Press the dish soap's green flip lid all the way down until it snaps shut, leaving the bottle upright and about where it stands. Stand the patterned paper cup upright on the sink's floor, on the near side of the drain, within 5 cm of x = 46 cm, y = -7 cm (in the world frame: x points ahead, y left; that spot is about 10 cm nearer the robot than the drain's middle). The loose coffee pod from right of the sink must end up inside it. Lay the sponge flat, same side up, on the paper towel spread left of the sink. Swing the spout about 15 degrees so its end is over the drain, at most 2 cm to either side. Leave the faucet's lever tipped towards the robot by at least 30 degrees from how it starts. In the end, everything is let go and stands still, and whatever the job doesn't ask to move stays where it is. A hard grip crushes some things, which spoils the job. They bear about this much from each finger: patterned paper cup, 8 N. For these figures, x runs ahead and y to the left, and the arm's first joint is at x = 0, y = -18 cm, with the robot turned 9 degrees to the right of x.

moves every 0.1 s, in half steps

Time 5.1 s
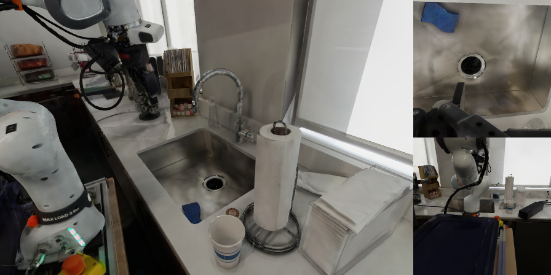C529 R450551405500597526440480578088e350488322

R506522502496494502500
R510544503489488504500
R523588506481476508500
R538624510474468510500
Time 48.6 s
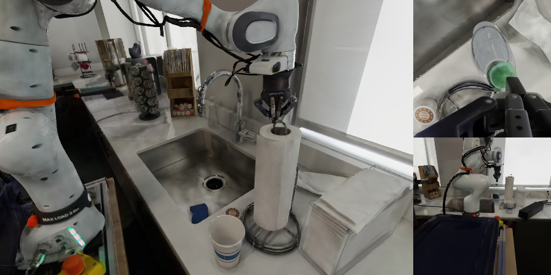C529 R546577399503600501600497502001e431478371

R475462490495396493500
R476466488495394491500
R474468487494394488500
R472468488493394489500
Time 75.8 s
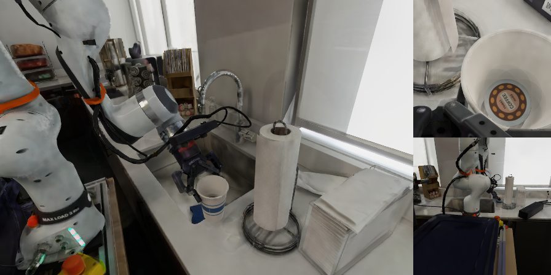C529 R495607359549569447426501433082e405468356

R430502610492492497500
R431510609492492497500
R432520607494490495500
R435530607494490495500
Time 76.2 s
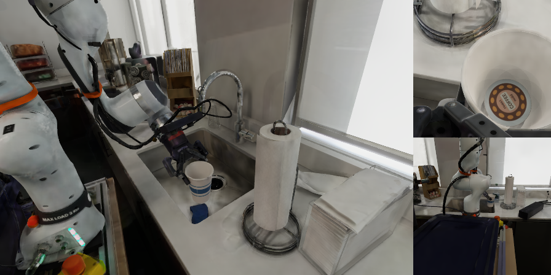C529 R486608376551570450430500429082e403467360

R441542606494488495500
R448550610494488495500
R459558613494486495500
R463564617495486493500
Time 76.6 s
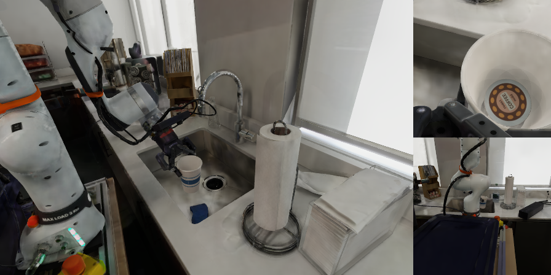C529 R476614396556570456438500421082e407469369

R470570617493486492500
R475572618493486492500
R482576622493486492500
R490578622493488492500
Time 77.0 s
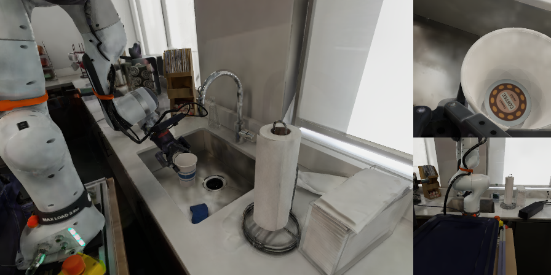C529 R470623414559570461446499416082e415475382

R500582622495492491500
R508586621495496491500
R517598613495508491500
R523608606495520491500
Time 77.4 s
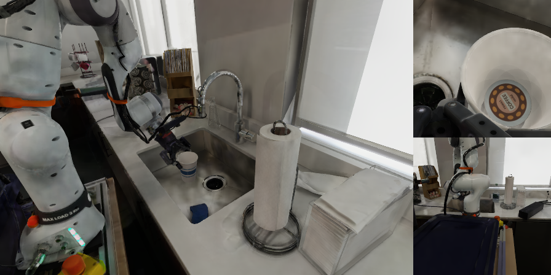C529 R470634432560570462447499415082e423485396

R521612576495528491500
R519614553495530491500
R513608526493522489500
R511600509493514489500
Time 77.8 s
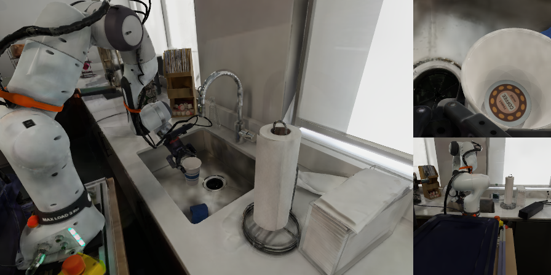C529 R472649441554571455438498422082e431500408

R510578497494508488500
R509560495494506488500
R510544497496502486500
R511536499496500486500
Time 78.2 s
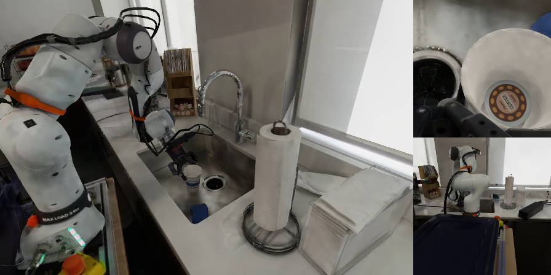C529 R471658441552571453435497424082e434508413

R511532499496500486500
R512532497496498486500
R512524497497498488500
R514516496497498488500
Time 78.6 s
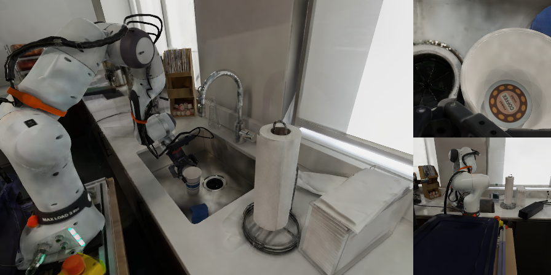C529 R471662441552571452435497424083e434511415

R514510496497498488500
R514506496497498488500
R511504496497498488500
R511504496497496488500
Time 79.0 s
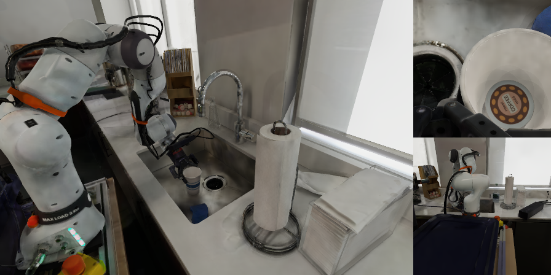C529 R472663441553570452435497424083e434512415

R508502496497496488500
R505500497497498490500
R504498498498500493500
R506498499
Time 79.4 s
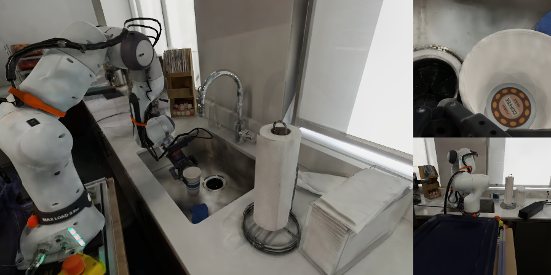C529 R472663441557567452436500424083e433513417

R504498498
hold
hold
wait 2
R498500499500500503506
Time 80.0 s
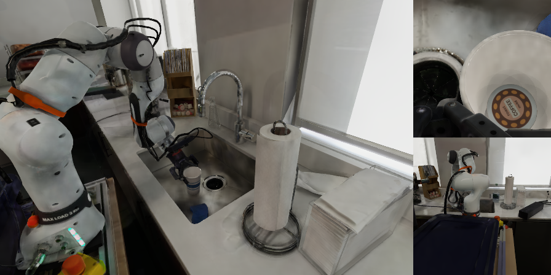C529 R473663441557566452435500424083e433513417

R498500499500500503506
R498500499500500503505
hold
hold
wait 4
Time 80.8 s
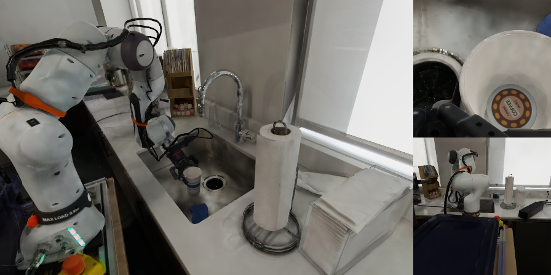C529 R473663440557567452435500424089e433513417

hold
R488496506
R480492509
R472484516
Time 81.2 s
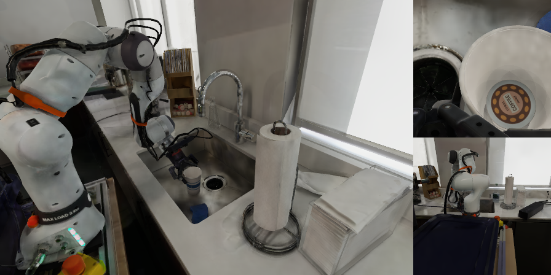C529 R472663442556567452436500424089e433513417

R468474518
R463460521
R458448523
R457434522503508492500
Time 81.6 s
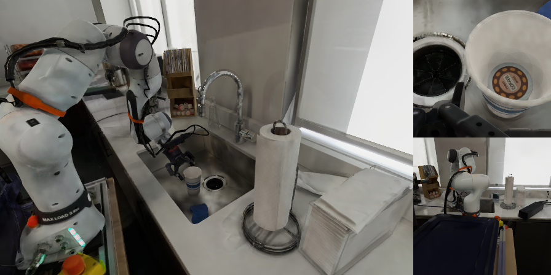C529 R467660446556569454436500423089e431511417

R457426519509512489500
R463422508529528480500
R467420497547544471500
R475410477557556471500
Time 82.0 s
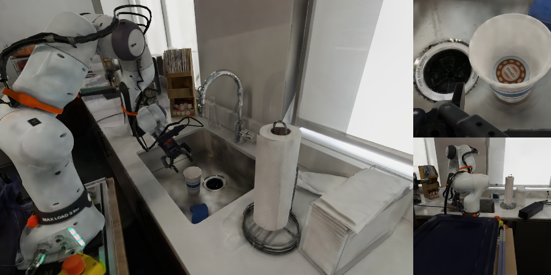C529 R463651450556570457428517433089e427504414

R476404463562564473500
R498410419546558493500
R519418377530548511500
R541448343516538525500
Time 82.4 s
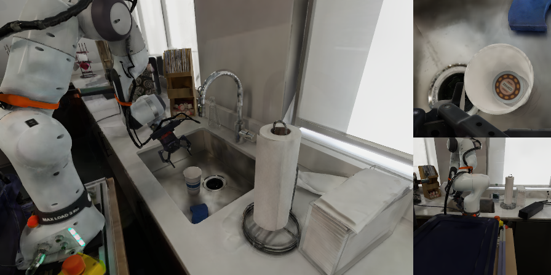C529 R464640442548577459415531459089e426491403

R550476328511532534500
R547512333517534534500
R539538345523540532500
R526556375520538526500
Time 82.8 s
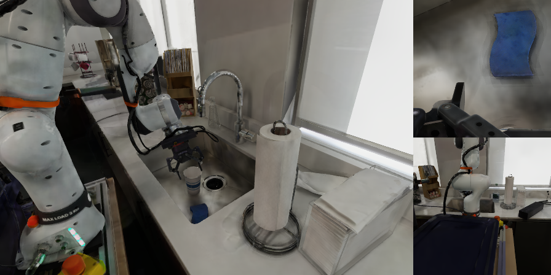C529 R474642417528587459405520477089e431485389

R516566400515534522500
R506560438508524516500
R500556464503516512500
R496540489501508508500
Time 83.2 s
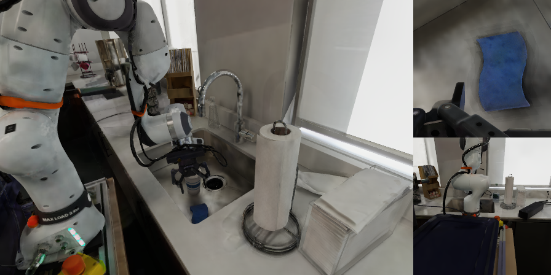C529 R476650405516590460401513489089e438487386

R499526502501506506500
R504516508
R507510508
R507508508
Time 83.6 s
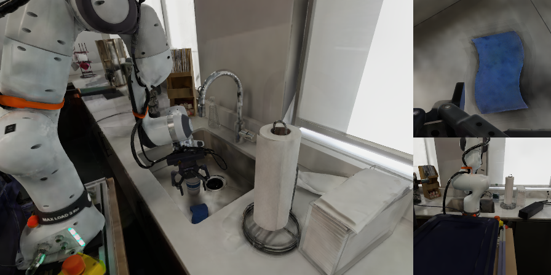C529 R475651404514590459401511490089e439489386

R505508507
R505508507
R503506502
R502504501
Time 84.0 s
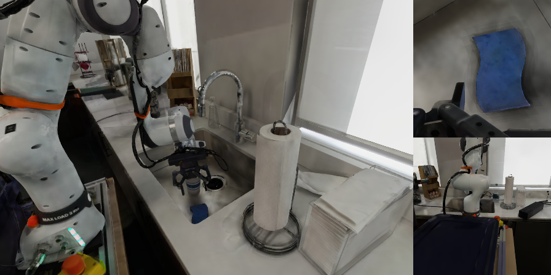C529 R476652405513591460401510491089e440489387

hold
hold
hold
hold
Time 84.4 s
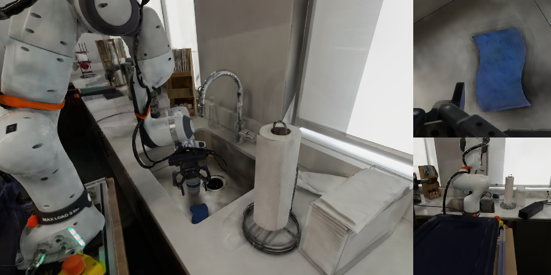C529 R476653405513590460401510491089e440490388

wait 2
R503516492
R507534488501498498500
R513566477
R519592469
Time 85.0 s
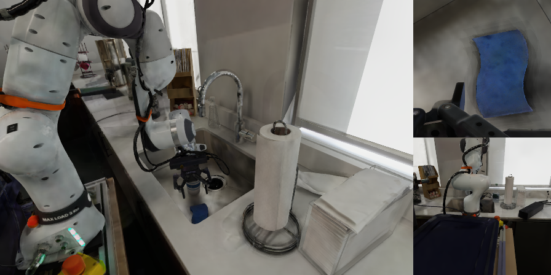C529 R477656403513591460401510490089e442493389

R518604471
R514608476
R511596486
R511580493
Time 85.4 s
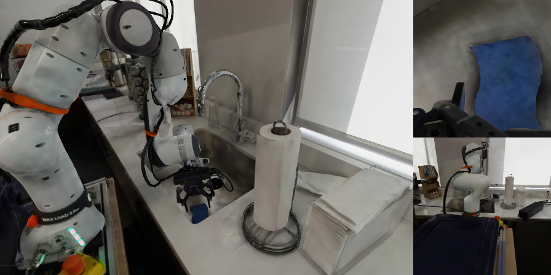C529 R478670398512591460401509490089e449503394

R508564499
R509552502
R508536503
R505522504
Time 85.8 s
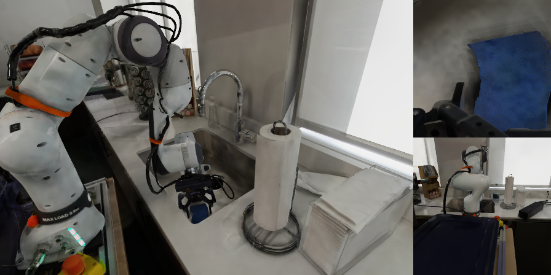C529 R479677397513591459401509490089e451509397

R505512504
R502506504
R502504504
R500504503
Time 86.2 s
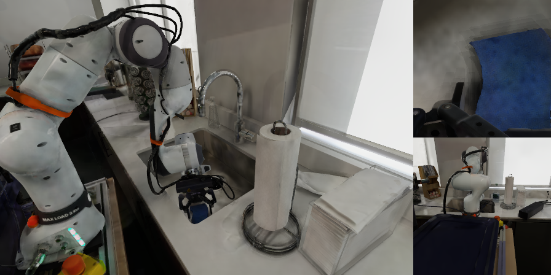C529 R479677398513591460401510490089e452510397

R499504502
hold
hold
hold
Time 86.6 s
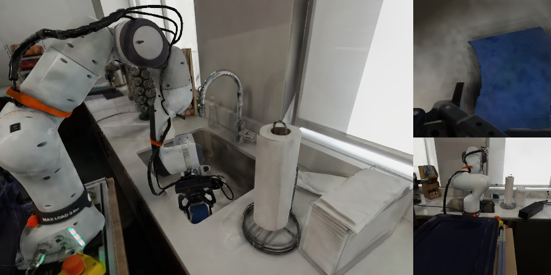C529 R479678398514591460401511490089e452510397

hold
hold
hold
R500500500500498500460
R500500500500498500460
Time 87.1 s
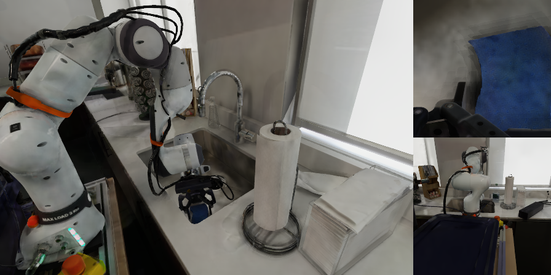C529 R479678398514591460401511490081e452510397

R500500500500498500460
R501500498500500500460
R500500497500500500460
R500500497500500500460
